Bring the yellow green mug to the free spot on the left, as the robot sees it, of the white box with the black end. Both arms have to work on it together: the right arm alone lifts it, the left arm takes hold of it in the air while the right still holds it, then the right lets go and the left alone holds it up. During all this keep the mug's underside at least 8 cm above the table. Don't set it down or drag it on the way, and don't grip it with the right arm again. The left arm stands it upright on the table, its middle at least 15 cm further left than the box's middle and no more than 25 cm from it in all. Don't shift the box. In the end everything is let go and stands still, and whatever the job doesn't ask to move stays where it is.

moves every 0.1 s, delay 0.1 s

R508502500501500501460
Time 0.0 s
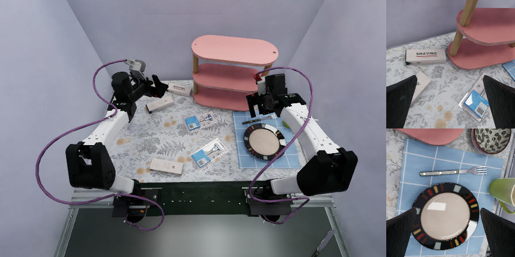C560 R577666374508576565596476516090 L457643398552515584585478452091

R517504500503500502460
R530507500505501504460
R539504503509500506477
R531496507511499506482
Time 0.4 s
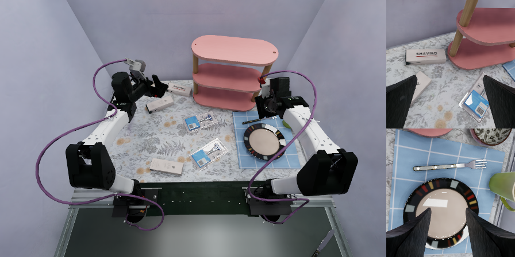C560 R584670372509578562597478514043 L457643398552515584585478452091

R530494510513497506492
R529495512514496506500
R529498511513495506500
R535498510513496505500
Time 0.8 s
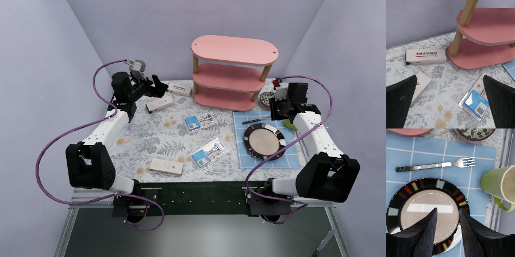C560 R596673371506574567598483510030 L457643398552515584585478452091

R535496511514495505500
R532497512513495504500
R531499511512495504500
R526501512510494503500
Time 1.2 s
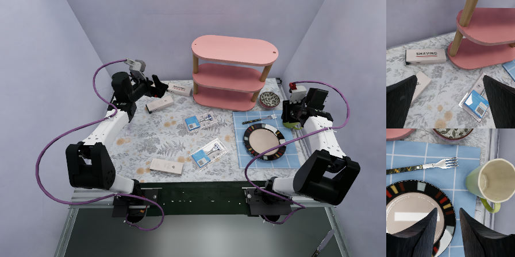C560 R609674371504569572599488506030 L457643398552515584585478452091

R521502511509494503500
R518501510508495503500
R512499509507495502500
R510498509507495502500
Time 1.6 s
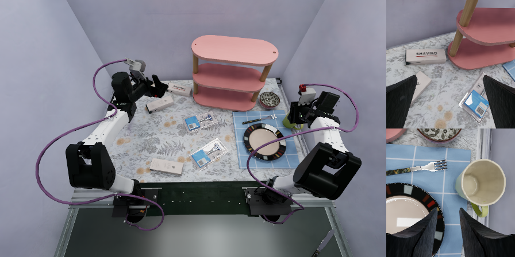C560 R617676372501565576599491506030 L457643398552515584585478452091

R509497508506496501500
R509497508506496501500
R509497507506497501500
R508496508506497501500
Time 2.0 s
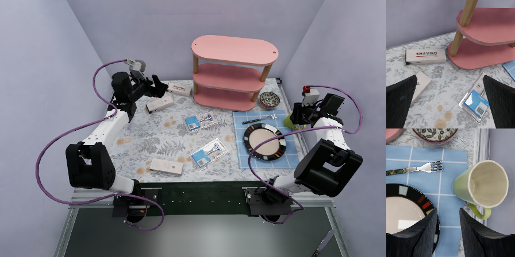C560 R620677372499564577599493507030 L457643398552515584585478452091

R509496508505497501500
R507496507505497500500
R505495507504497500500
R503492508505497499500
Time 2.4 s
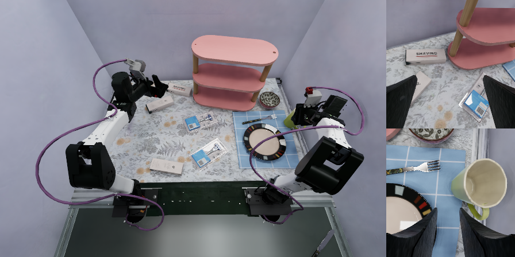C560 R623679372498563578600494507030 L457643398552515584585478452091

R501491508505497499500
R501491508505498499500
R501492508505498499500
R501493507504498499500
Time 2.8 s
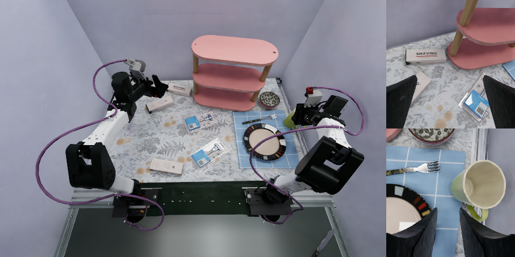C560 R623678372498562578599494508030 L457643398552515584585478452091

R501495505
R501497503
R502497502
R502497501
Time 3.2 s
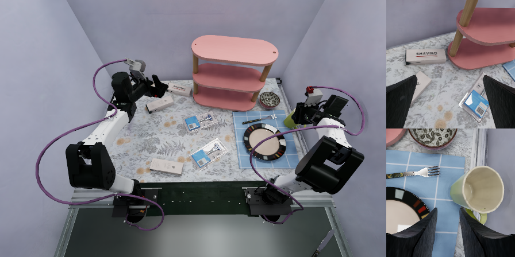C560 R623677374496560580599493509030 L457643398552515584585478452091

R502497501
R501497501
R501497501
hold
hold
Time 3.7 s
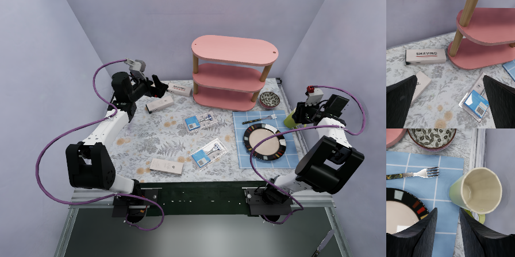C560 R623676374497559580599493509030 L457643398552515584585478452091

hold
R499502499
R499502499
R499501499
R499502499
R499502499
R499502499
R503501503499505503500
R507501508499509505500
R513501515499516508500
R519500521499522510500
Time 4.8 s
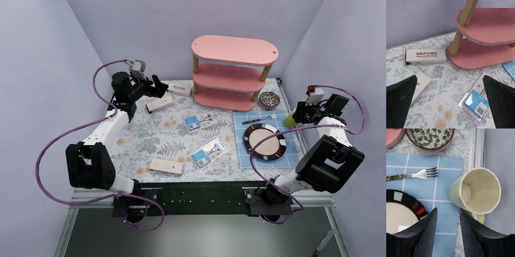C560 R624677375498560580600495506030 L457643398552515584585478452091

R520503528500525511500
R518506531501524511500
R513505525502519508500
R508508520502514506500
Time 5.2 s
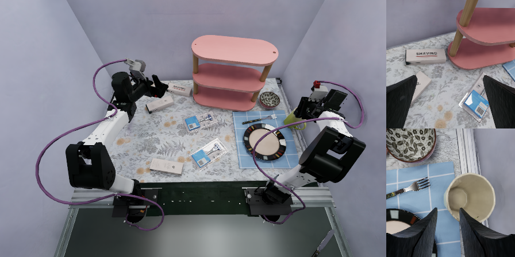C560 R630680381507563578599505487030 L457643398552515584585478452091

R505507517503509503500
R503507518504506501500
R501508517503504500500
R500506514503503500500
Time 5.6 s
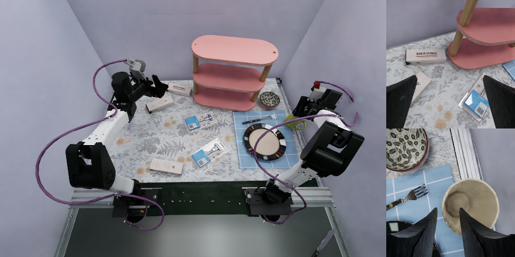C560 R631684385510563577597509479030 L457643398552515584585478452091

R500503511503502500500
R500502509503502500500
R500504509
R499506509
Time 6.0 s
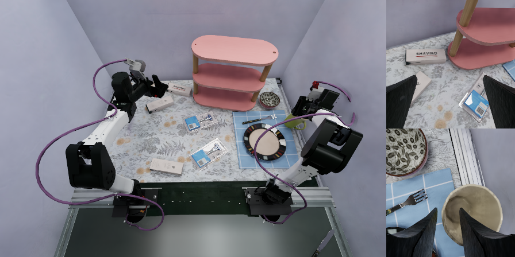C560 R631686387511562577597509479030 L457643398552515584585478452091

R498509509
R497508508
R498505506
R498503504
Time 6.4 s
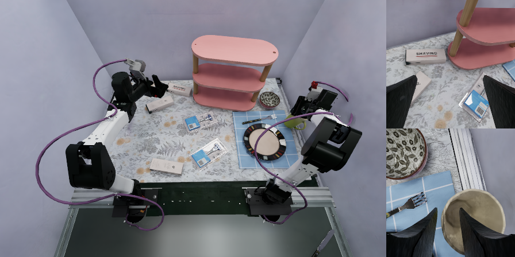C560 R631687389511562578597509479030 L457643398552515584585478452091

R498502503
R498502502
R498503502
R498503501
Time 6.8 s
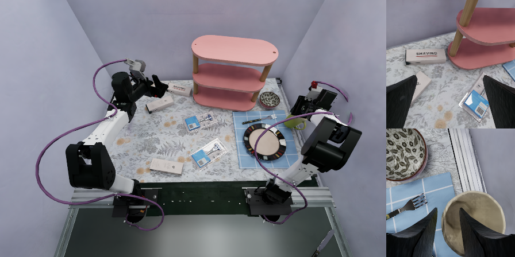C560 R631687389512561578597509479030 L457643398552515584585478452091

R498504500
R498505498
R498505498
R499503498
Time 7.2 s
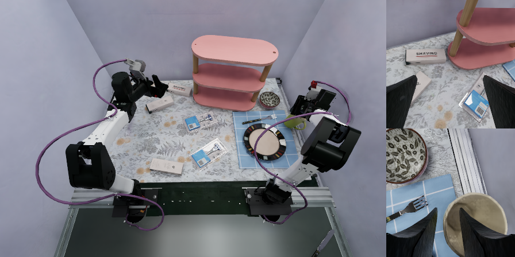C560 R631687390512561579597509477030 L457643398552515584585478452091

hold
hold
hold
R499500500500500500470 L500500500500500500460
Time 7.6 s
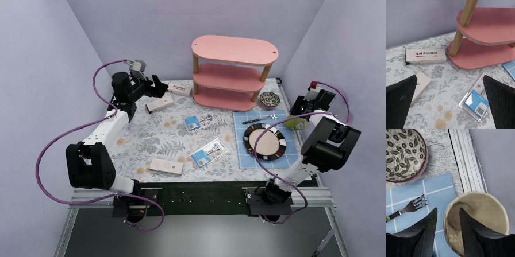C560 R631688390512561578597510477030 L457643398552515584585478452091

R498500500500500500470 L500500500500500500460
R498500500500500500481 L500500500500500500460
R499499500500500500489 L500500500500500500476
R495490500500498499489 L500500500500500500481
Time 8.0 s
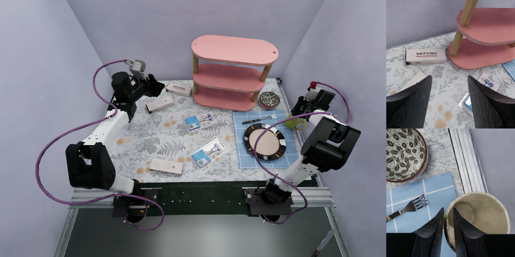C560 R631688390512561578597510477012 L457643398552515584585478452043

R492481499500497497489 L500500500500500500492
R487467499500495494490 L502500498500501501500
R483453498500493492490 L504501496499503502500
R482446499500492491490 L505501494499504502500
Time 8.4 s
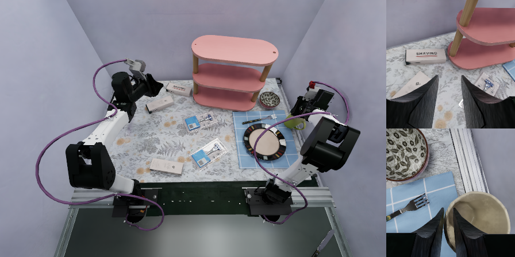C560 R629688389512563577597508478012 L457644398552515584585478452030

R482436501503490489490 L508500492498506503500
R484427503507488486490 L512498489499508504500
R482421503509487485490 L514496487499509505500
R488430504510489486490 L513491490501508505500
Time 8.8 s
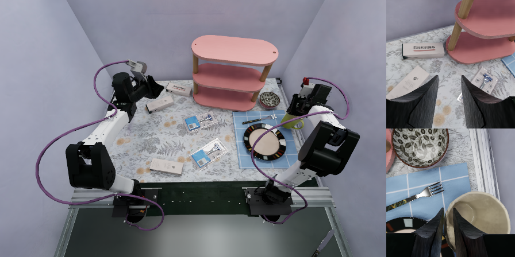C560 R620681386507568573599505486012 L458647397554520582584477451030

R481438502510486488490 L515487488501509505500
R475448498510483490490 L517484487502511506500
R470454495509482491490 L518483485502512506500
R461456493510478493490 L520484483502513506500
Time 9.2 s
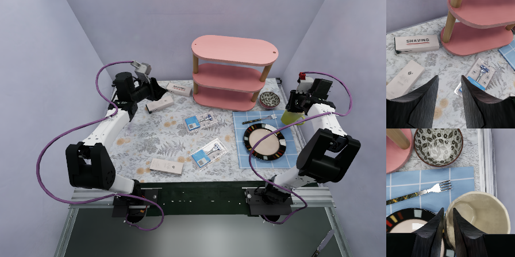C560 R614673385502567575600499497012 L461649394558526577582479446030

R456461491510477494490 L520485481501513506500
R459469490509478495490 L518485482501513506500
R457476488508477496490 L519485481501513506500
R456478488507476497490 L519485481501513506500
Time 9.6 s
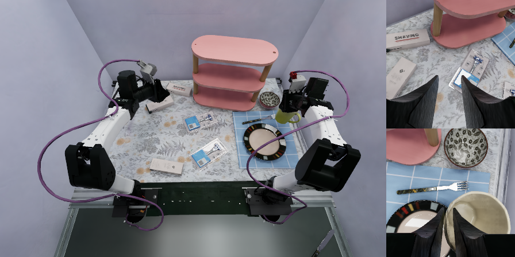C560 R602668382490565576599497515012 L466649390563532571577481439030

R459477489508477497490 L518487481501513506500
R456475489509477497490 L519487480501513506500
R455475488510476498490 L518488480500514506500
R457476489509477498490 L518489481500513506500
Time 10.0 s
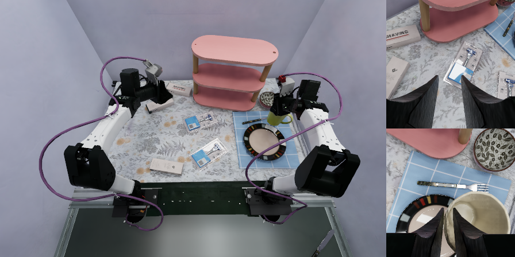C560 R589668377476565572594498533012 L470649386568537563572483433030

R455477488509476499490 L518490481500514506500
R455478488509476499490 L518493481499514506500
R457478488509478499490 L517496482498513505500
R455478486509477499490 L518497483497513506500
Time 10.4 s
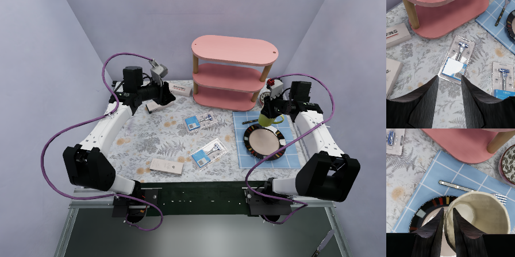C560 R576668373462565566586498551012 L474647381571542556566486426030

R454478486509477500490 L519499482497513506500
R456479486509477500490 L518498483497513505500
R455479486509477501490 L518499482497514505500
R454479485509477501490 L517499482497514505500
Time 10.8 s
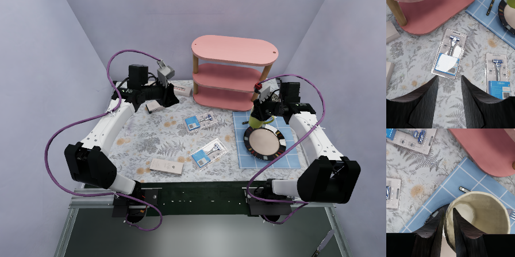C560 R563667369451565558575498566012 L479647377574548548560487421030

R457479486509478502490 L517498482497513505500
R455479485509477502490 L518498480497513505500
R455479485508477503490 L518497480496514505500
R456479486508478503490 L517497482497513505500
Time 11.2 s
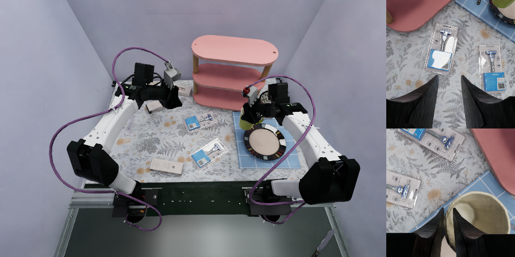C560 R551667364441565548561498579012 L483648373575554538552487416030

R454478486508477503490 L516498483497512505500
R453477487508477504490 L514499482496512504500
R455477490508478504490 L513498483497511504500
R453474491509477505490 L511497486498509503500
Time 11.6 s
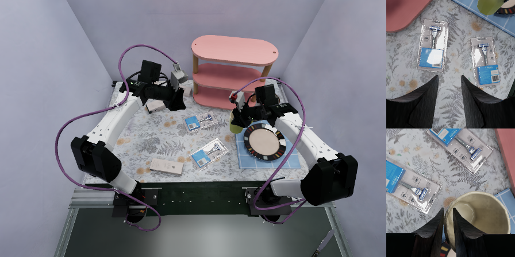C560 R538669358433565535545499589012 L487649369575559529545487412030

R452471492510477506490 L510497487498509502500
R453470493510477506490 L509497489498508502500
R452471492509477506490 L507496493499506501500
R451471491508477507490 L505496494500505500500
